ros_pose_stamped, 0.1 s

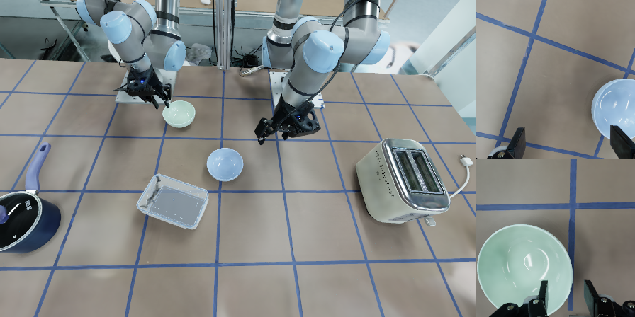R 216 -244 93, 0 15 -99, 1 -99 -15, 42. L 439 167 177, 5 -15 -99, 34 -93 16, 87. Camera 812 19 706, -50 6 -87, 2 100 6
right_pose: {position: {x: 0.2156, y: -0.2437, z: 0.0927}, orientation: {x: -0.997, y: -0.005, z: 0.000, w: 0.074}}
right_gripper: {position: 0.0424}
left_pose: {position: {x: 0.4386, y: 0.1670, z: 0.1772}, orientation: {x: 0.981, y: 0.177, z: 0.012, w: 0.078}}
left_gripper: {position: 0.0872}

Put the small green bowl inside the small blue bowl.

right_pose: {position: {x: 0.2153, y: -0.2428, z: 0.0899}, orientation: {x: -0.997, y: -0.005, z: 0.001, w: 0.075}}
right_gripper: {position: 0.0417}
left_pose: {position: {x: 0.4386, y: 0.1671, z: 0.1775}, orientation: {x: 0.981, y: 0.177, z: 0.012, w: 0.078}}
left_gripper: {position: 0.0875}
